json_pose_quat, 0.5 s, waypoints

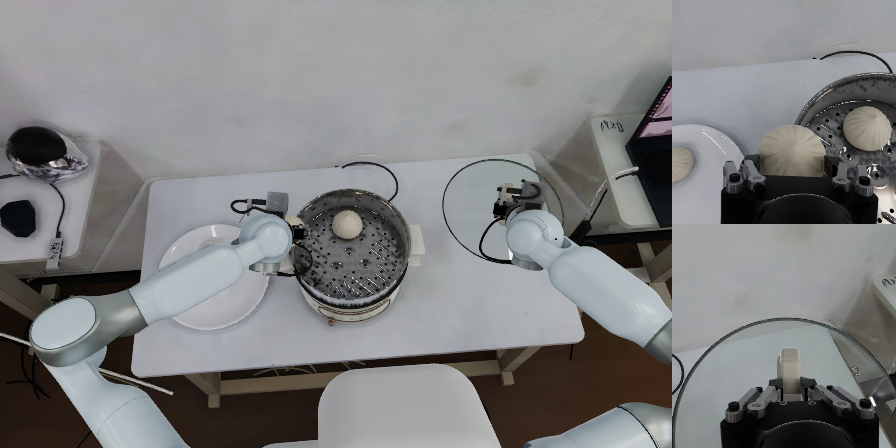R 607 -405 309, 69 -18 -71, -25 -97 0, 20. L 598 107 253, 49 -7 -87, -14 -99 0, 69. Camera 0 18 1390, 47 -2 -88, -8 -100 -2
{"right": {"position": [0.607, -0.405, 0.309], "rotation": [0.049, 0.917, -0.115, 0.380], "gripper": 0.020}, "left": {"position": [0.598, 0.107, 0.253], "rotation": [0.019, 0.964, -0.070, 0.257], "gripper": 0.069}}

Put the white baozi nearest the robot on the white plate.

{"right": {"gripper": 0.000}, "left": {"position": [0.601, 0.202, 0.241], "rotation": [0.014, 0.964, -0.056, 0.259], "gripper": 0.057}}
